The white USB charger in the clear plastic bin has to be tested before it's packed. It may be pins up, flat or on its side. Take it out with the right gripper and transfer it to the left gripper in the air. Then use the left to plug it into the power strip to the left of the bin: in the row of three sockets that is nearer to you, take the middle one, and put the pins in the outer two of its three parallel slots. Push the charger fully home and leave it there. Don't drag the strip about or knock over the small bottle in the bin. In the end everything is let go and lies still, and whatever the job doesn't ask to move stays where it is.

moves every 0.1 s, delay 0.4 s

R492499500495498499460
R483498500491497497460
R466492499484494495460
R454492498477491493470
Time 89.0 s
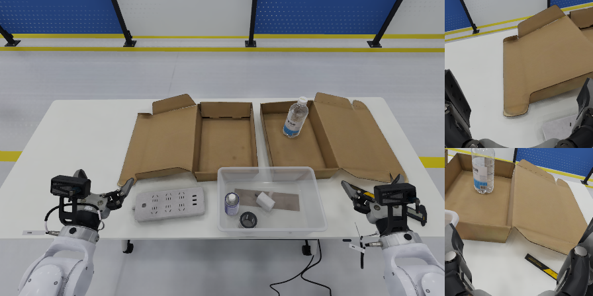C556 R592629317496507600598479506120e594613176 L423627321510506599599513489119e413612180

R448484500476489492482
R447484500476490492493
R447483501477490492500
R446485502477489493500
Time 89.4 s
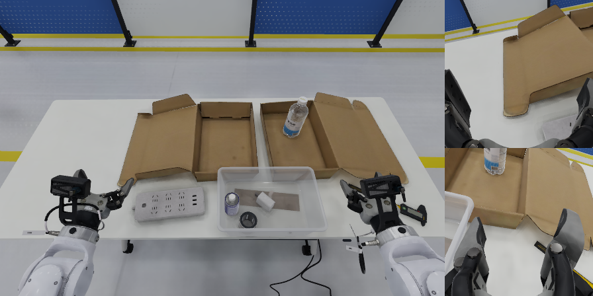C556 R584631316492529595596476516070e596613179 L423627321510506599599513489119e413612180

R447485503477489493500
R449488502476490492500
R450494503476490492500e529435593
R453502503475490490500e535404596
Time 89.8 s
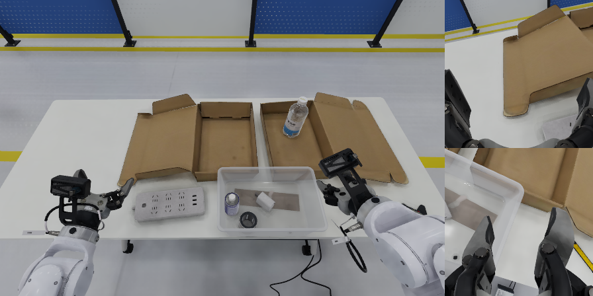C556 R563628315485564575589476538058e598612198 L423627321510506599599513489119e413612180

R469520503474491486500e504415579
R475531504473491486500e472437563
R487540506480493489500
R495545506486496492500
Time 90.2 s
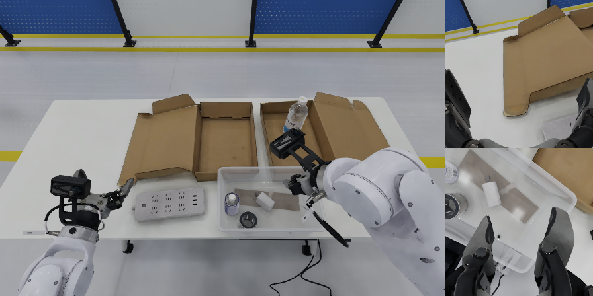C556 R540625314480588544581489558058e598600230 L423627321510506599599513489119e413612180

R500539502492499496500
R501527501e495494505
R502513501e502491504
R504503502
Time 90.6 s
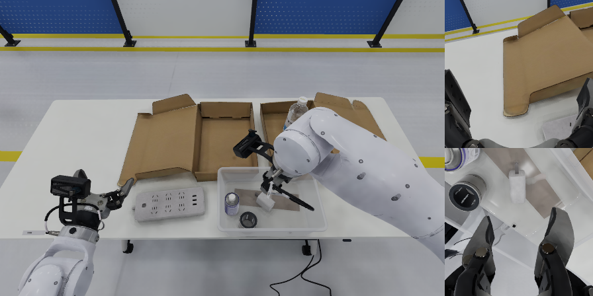C556 R530638314491599511571499570058e592579252 L423627321510506599599513489119e413612180

hold
hold
hold
R500506499500499500500
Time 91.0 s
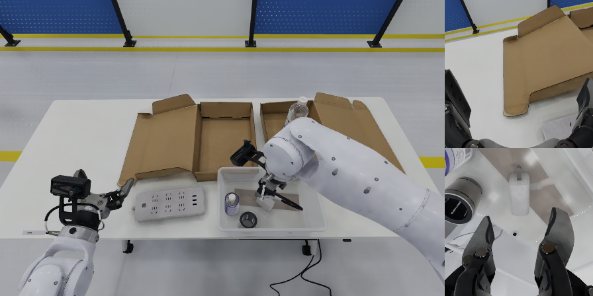C556 R529648314493600506571501571058e588578254 L423627321510506599599513489119e413612180

R500512497500498500500
R500519497499497500500
R500523498e498498502
R500526499e496498502
R503527500
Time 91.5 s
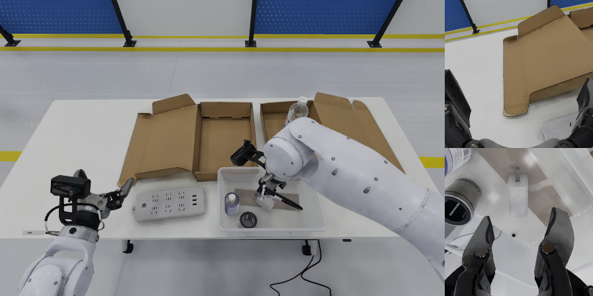C556 R529649315492600507570501571058e588578254 L423627321510506599599513489119e413612180

R501525499
R500523499
R500516499
R501512499
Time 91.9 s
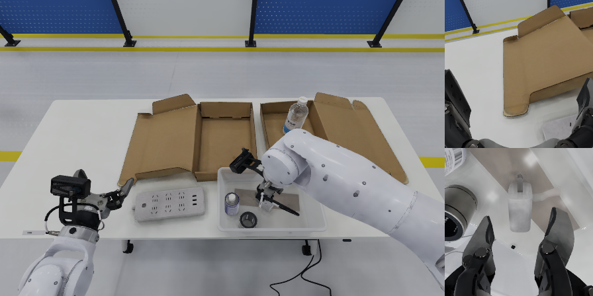C556 R529658314492599506569501572058e586579254 L423627321510506599599513489119e413612180

R500506499
R500503499e500496502
Re500496502
hold
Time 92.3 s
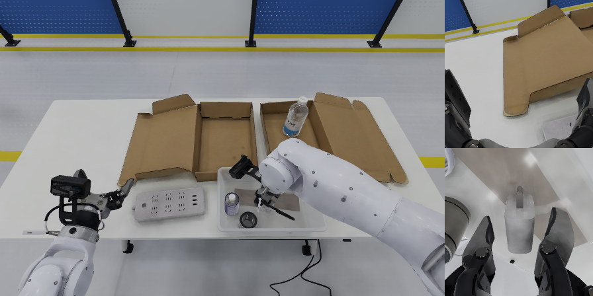C556 R529666314492600506569501572058e584581254 L423627321510506599599513489119e413612180

hold
hold
hold
hold
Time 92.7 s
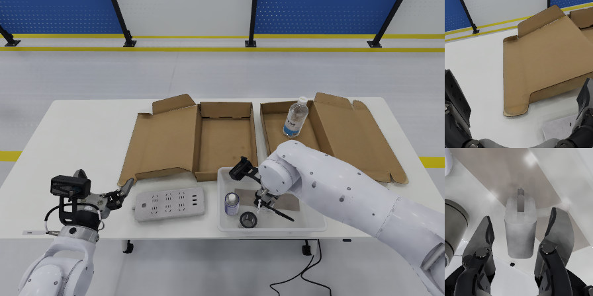C556 R529667314492600505569502573058e583581254 L423627321510506599599513489119e413612180

R500500500500500500460
R500500500500500500460
R500500500500500500460
R500500500500500500471
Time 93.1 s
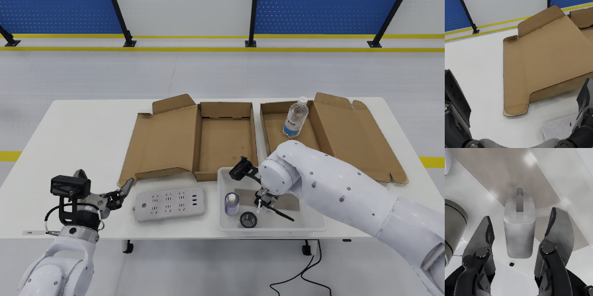C556 R529667314492600506569501573058e583581254 L423627321510506599599513489119e413612180

R500500500500500500471
R500500500500500500471
R500496500 L505500498499501499460
R500491500 L511499495498502498460
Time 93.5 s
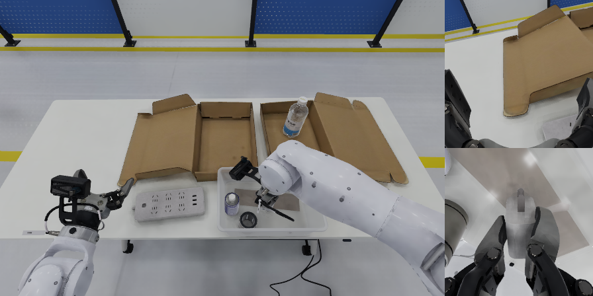C556 R529667314492600506569501573030e583581254 L423627321510506599599513489119e413612180

R499483500 L521498491496504496462
R499477500 L529498488494506494482
R498474500499506505490 L532496486494507493493
R497474500498511509490 L532496486494506494500
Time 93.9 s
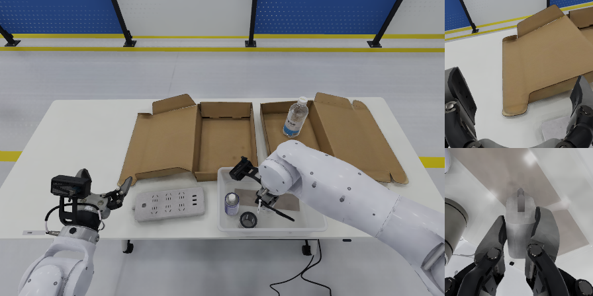C556 R530666314493600505569501573030e584581254 L424626321510507599599512489097e413612179

R497474501496517513490e520492496 L532497486493506494500
R495474500495521517490e523495493 L533496485494506493500
R495475501496523517490 L532495486494506494500
R491476498495523518490 L532497486493507494500
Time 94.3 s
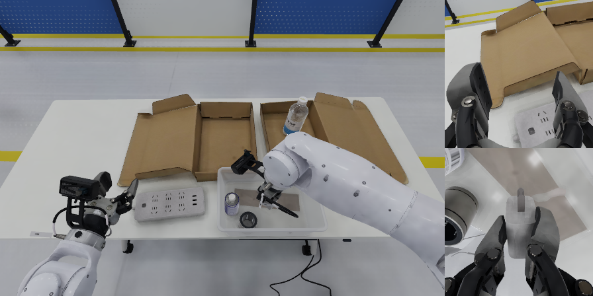C556 R529658313489599504573505568030e588578254 L435625316519514597598503480070e414611176

R487477495494522518490 L532496486494507494500
R487478496495522517490 L531496486494506494500
R485480496495522517490 L532496486494506493500
R483481495494522518490 L532495486494506493500
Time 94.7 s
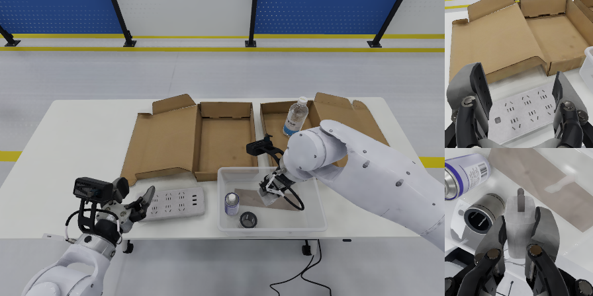C556 R528648313467594504587528541030e597578251 L448624310529522593596492472070e415611174

R481483494494522518490 L532496486494506494500
R480485493495522518490 L531496486494506494500
R479486492495522518490 L531495487494506493500
R479487492494523518490 L531494487494506493500
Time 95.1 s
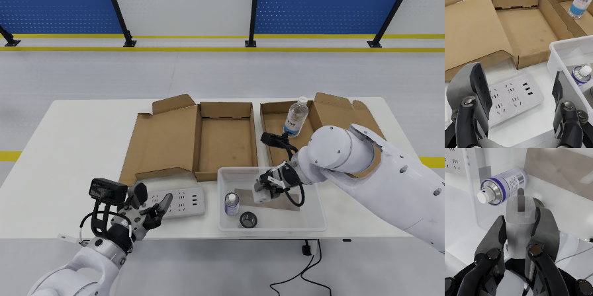C556 R522639312447584511585552508030e603584243 L461623305539527588592481465070e416611173

R478488492494523518490 L532495488494506493500
R478488492494522518490 L532495489494506494500
R479488492494522518490 L533496493494506494500
R479488493494523518490 L533497496495506493500
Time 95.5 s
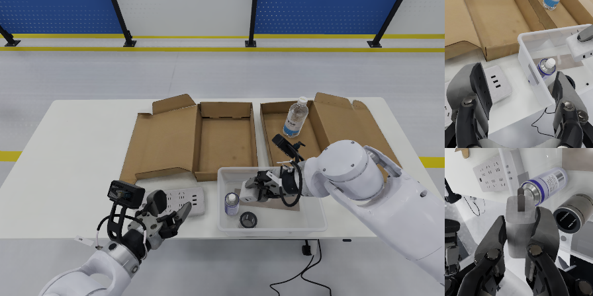C556 R514634310434570526566571476030e603595232 L473622299549531581586469460070e418612174

R485491493495517514490 L525500501496504495500
R490493494497511510490e484512478 L516502505497503497500
R497496499499506505490e498503492 L507501504
R497498499 L502500502
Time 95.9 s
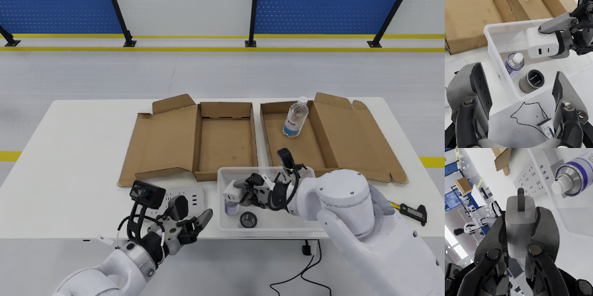C556 R505629308430556544535581453030e593611218 L486621295559534573579457456070e421614176

hold
hold
hold
hold
